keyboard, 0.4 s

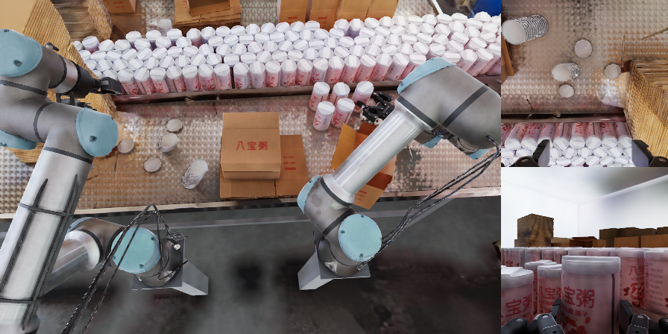R 442 943 812, -75 0 67, 67 0 75, 65. L -413 597 542, -4 87 49, -100 -1 -5, 88. Camera 1020, -2 88 47, 100 2 0

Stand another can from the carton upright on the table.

R> f9 x40
